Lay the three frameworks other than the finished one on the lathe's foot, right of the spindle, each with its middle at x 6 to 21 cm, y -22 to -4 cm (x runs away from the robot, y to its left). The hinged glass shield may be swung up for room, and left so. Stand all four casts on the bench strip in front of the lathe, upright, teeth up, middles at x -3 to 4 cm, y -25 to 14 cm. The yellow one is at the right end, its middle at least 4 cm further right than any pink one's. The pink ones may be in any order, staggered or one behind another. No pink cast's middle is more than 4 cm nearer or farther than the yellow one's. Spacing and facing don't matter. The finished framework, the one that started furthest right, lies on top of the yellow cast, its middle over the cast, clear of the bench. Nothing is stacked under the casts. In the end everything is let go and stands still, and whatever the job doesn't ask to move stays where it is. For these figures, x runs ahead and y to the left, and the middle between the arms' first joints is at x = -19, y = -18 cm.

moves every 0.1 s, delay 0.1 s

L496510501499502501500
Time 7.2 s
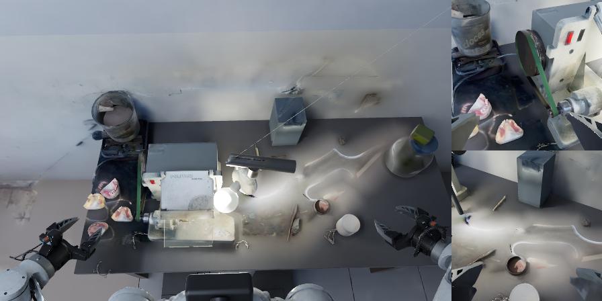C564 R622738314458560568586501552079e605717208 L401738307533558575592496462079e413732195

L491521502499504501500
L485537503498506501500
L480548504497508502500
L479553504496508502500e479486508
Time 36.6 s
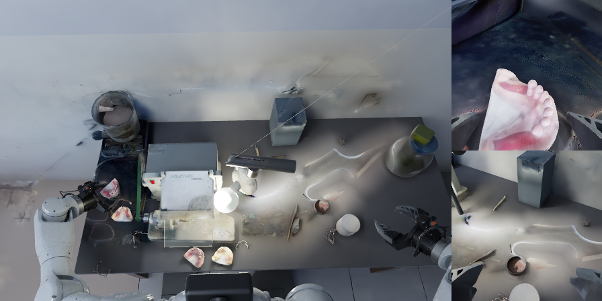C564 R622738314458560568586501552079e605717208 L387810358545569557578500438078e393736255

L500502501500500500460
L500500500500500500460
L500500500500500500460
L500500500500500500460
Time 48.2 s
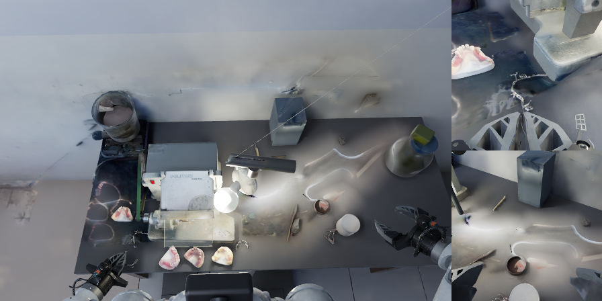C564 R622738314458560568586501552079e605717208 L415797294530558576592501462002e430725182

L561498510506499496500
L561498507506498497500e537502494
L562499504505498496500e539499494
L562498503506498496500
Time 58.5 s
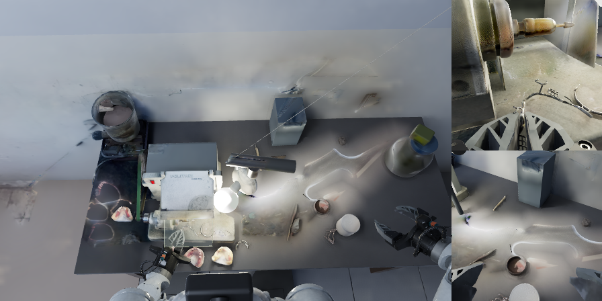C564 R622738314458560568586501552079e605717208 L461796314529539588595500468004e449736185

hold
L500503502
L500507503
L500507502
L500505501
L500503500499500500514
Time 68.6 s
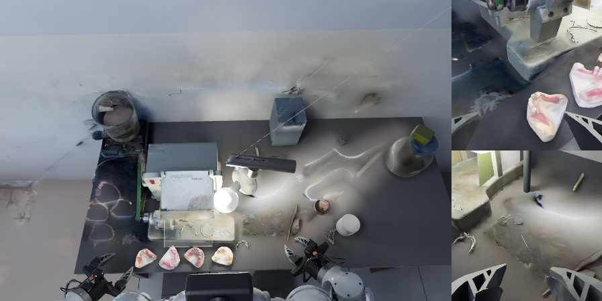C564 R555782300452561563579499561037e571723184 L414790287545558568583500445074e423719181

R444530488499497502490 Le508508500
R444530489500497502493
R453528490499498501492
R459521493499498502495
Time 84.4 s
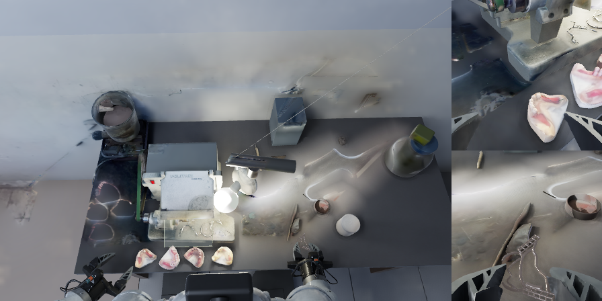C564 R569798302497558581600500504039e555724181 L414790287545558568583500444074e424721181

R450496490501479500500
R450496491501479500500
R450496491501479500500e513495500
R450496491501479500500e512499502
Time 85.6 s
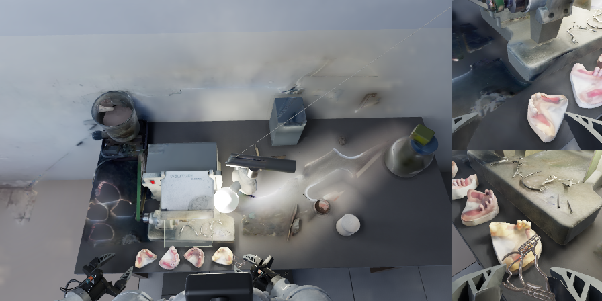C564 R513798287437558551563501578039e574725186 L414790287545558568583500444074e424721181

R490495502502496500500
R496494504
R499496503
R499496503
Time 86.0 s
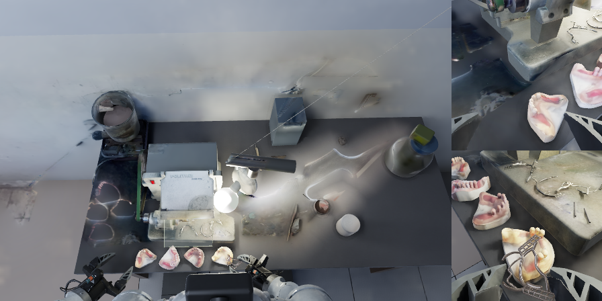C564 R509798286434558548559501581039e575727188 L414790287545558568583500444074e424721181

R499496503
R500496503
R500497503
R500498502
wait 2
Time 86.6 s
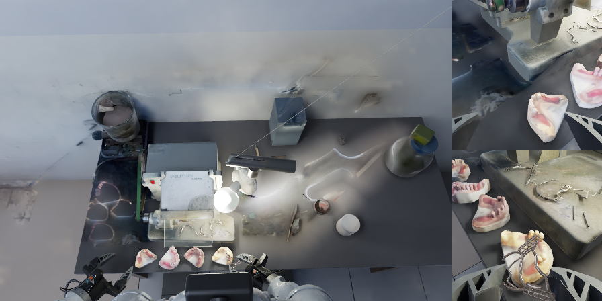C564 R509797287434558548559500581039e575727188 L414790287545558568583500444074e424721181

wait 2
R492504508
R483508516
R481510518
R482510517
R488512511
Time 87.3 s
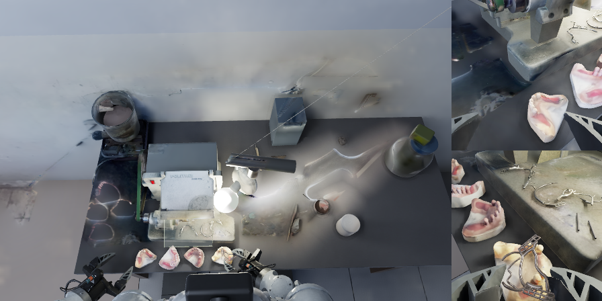C564 R503800292434558548559500581039e573734192 L414790287545558568583500444074e424721181

R493513506
R497510502
R499506501
R499503500500500501514
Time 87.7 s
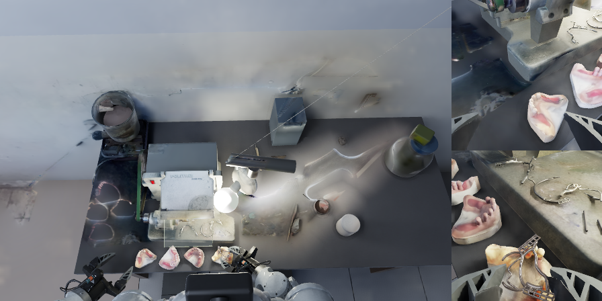C564 R501804294434557548559500581039e571738195 L414790287545558568583500444074e424721181

R500503500500500500513
R500501500500501500508
hold
hold
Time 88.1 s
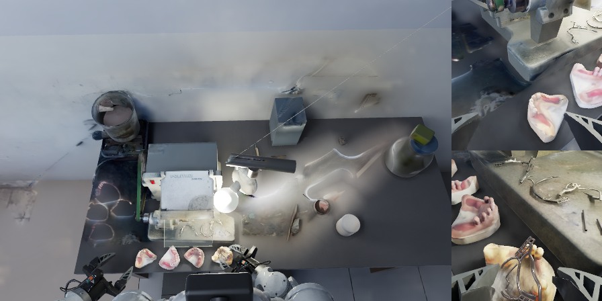C564 R501804295434557549559499580051e571738194 L414790287545558568583500444074e424721181

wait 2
R501492498
R502482497
R511478493
R519478489
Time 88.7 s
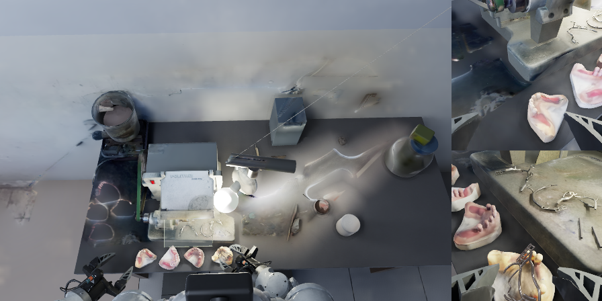C564 R502800294434557549560500580051e571736193 L414790287545558568583500444074e424721181

R533483490
R542486493
R542490496
R536492497
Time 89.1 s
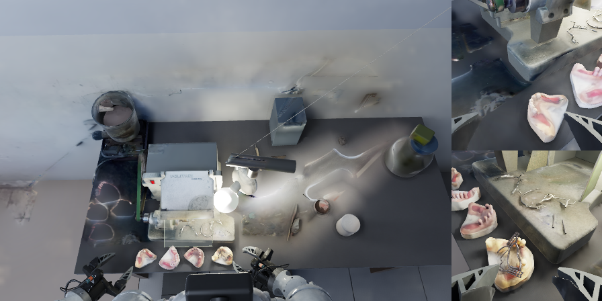C564 R515792291434556549560500580051e577727189 L414790287545558568583500444074e424721181

R526494498
R519497498
R509498499
R503500499
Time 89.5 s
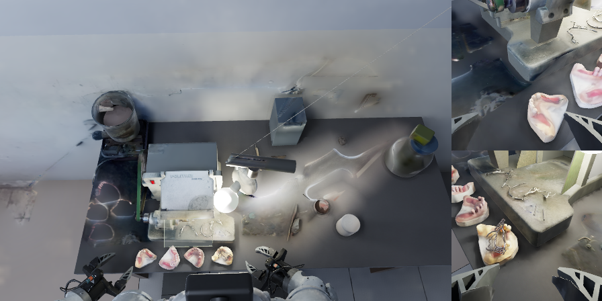C564 R525790291434557549560499580051e580722188 L414790287545558568583500444074e424721181

hold
hold
hold
hold
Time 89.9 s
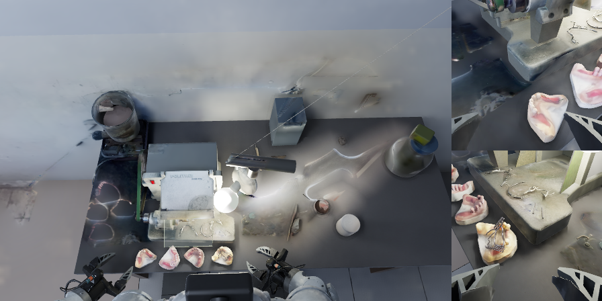C564 R525790291434557549560499580051e580722187 L414790287545558568583500444074e424721181

hold
hold
hold
hold
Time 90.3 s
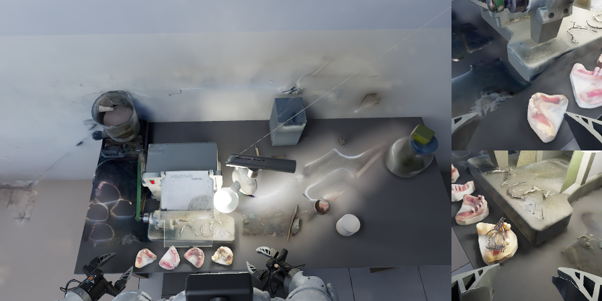C564 R525790291434557549560500580051e580722188 L414790287545558568583500444074e424721181

hold
hold
hold
hold
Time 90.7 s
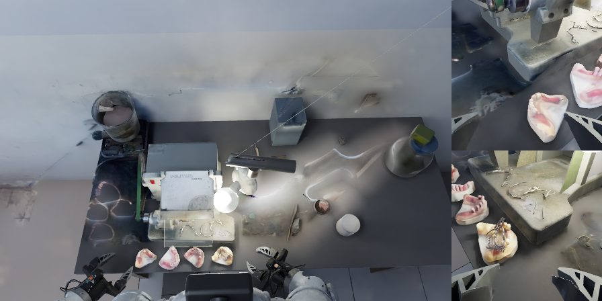C564 R525790291434557549560500580051e580722188 L414790287545558568583500444074e424721181

done
